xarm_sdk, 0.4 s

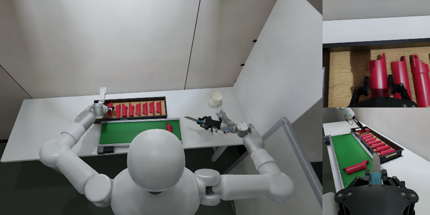R 421 -296 181, 45 83 -33, 88 -48 0, 23. L 623 319 64, 58 -3 -81, 2 -100 5, 38. Camera -149 -12 1237, 54 -4 -84, -5 -100 1
right.set_servo_cartesian([420.9, -296.5, 181.2, 179.3, -70.8, 62.0])
right.set_gripper_position(272)
left.set_servo_cartesian([623.5, 318.6, 63.8, 176.6, -35.4, 3.2])
left.set_gripper_position(458)

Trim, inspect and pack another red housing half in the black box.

right.set_servo_cartesian([421.0, -296.7, 181.2, 179.1, -70.9, 62.2])
right.set_gripper_position(0)
left.set_servo_cartesian([621.8, 316.7, 43.8, 176.7, -35.2, 2.9])
left.set_gripper_position(0)
